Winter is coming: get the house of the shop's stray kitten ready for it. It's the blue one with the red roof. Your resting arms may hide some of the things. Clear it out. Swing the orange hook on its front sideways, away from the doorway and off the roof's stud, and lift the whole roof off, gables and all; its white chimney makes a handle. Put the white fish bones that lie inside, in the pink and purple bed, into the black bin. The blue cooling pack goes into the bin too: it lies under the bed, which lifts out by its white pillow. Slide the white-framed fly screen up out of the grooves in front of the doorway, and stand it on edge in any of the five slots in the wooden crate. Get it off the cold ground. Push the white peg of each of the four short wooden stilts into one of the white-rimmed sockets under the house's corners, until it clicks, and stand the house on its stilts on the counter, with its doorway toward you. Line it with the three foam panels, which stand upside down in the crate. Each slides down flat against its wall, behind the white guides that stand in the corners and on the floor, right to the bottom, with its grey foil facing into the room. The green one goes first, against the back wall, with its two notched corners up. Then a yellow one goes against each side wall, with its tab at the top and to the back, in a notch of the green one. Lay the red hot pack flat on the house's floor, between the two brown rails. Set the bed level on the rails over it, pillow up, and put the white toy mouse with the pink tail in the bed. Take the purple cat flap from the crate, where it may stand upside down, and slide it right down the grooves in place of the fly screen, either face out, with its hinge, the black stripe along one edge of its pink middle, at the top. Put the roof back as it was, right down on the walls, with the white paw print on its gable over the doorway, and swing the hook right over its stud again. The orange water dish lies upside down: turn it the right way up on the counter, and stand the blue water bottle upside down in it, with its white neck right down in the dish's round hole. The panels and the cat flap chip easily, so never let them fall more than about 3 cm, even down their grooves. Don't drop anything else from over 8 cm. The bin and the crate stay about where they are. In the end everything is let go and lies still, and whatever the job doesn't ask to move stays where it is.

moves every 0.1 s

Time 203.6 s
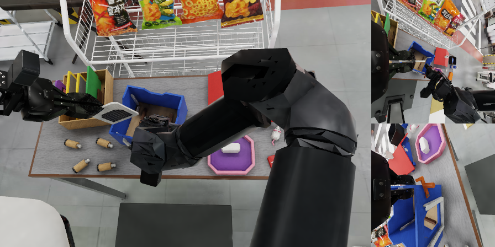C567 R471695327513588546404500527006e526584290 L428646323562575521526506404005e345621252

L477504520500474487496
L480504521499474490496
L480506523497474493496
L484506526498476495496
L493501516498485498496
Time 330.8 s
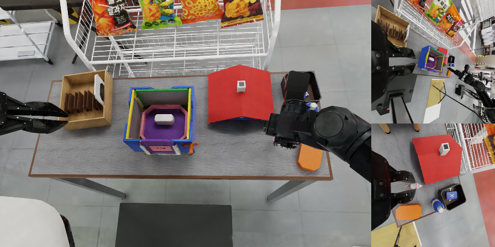C567 R545696320509595528596499471023e578595238 L409642314568571516522500403018e320576234

R473445505501474501490
R471445506502473500490
R471445506502472500490
R467451505502472501490
R464456506502473501490
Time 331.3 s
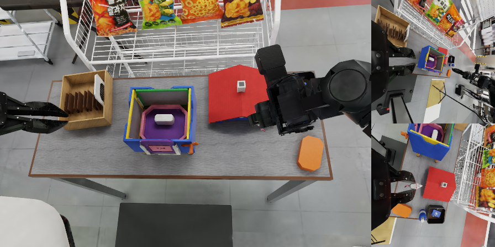C567 R528669320492596528596500526023e577589244 L409642314568571516522500403018e320576234

R458467504502472500490
R454474505502472500490
R448484503501472501490
R444490503501472501490
R442494501501472500490
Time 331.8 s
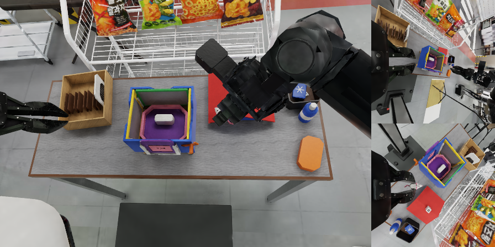C567 R505661320479595522574500567023e569591259 L409642314568571516522500403018e320576234

R441495500501472500490
R440496499500472501490
R440496498500472501490
R440497496501471500490
R440498496501471499490e470467529
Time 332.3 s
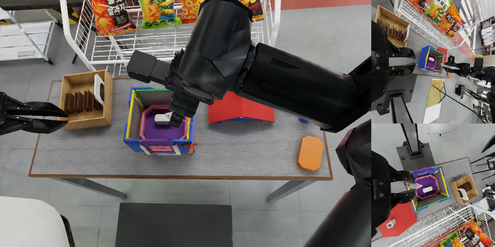C567 R473660320469595510531500595023e553591276 L409642314568571516522500403018e320576234

R456507497500477498490e474473523
R471516501501483498490
R487529500500492499490
R497537498
R502542499
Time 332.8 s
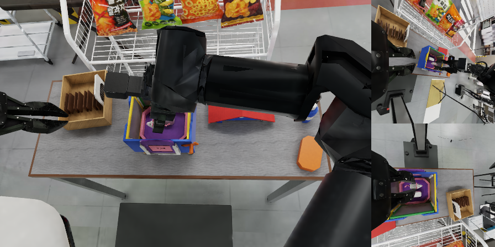C567 R459672320469595503506499600023e544588282 L409642314568571516522500403018e320576234

R501542498
R501535498
R501529497
R501519499
R501512499
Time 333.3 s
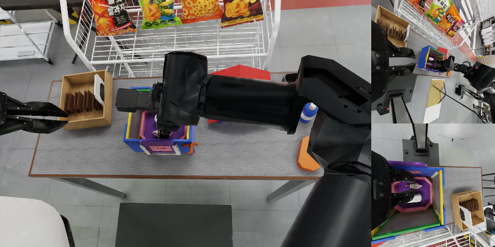C567 R459687319469595502506500600023e543595281 L409642314568571516522500403018e320576234

R500505501
hold
R501500501500500500514
R501500501500500500508
R501500501500500500506
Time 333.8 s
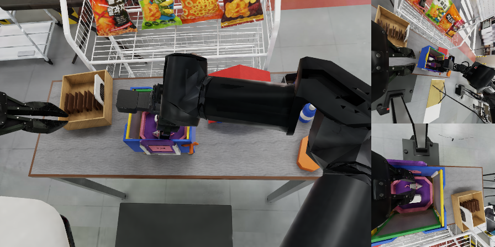C567 R459688319469595502506500600030e543595281 L409642314568571516522500403018e320576234

hold
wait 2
R501487501
R501475501
R498458502
R498449501
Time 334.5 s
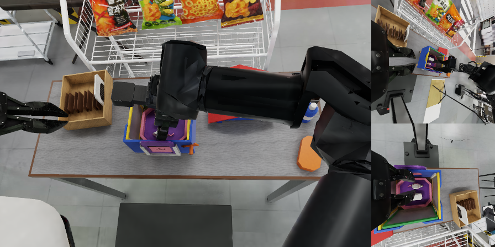C567 R459677318470595501506501600030e544590282 L409642314568571516522500403018e320576234

R501447505501500501516
R505451507501500501516
R521469515501500500512
R534484523501499500505
R546497526
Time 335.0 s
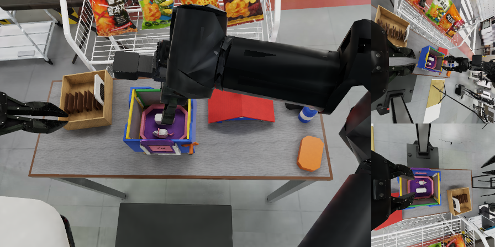C567 R466661324468595501504500600045e549580280 L409642314568571516522500403018e320576234

R548500528
R548504528500501501500
R547506528
R547511527
R545513526
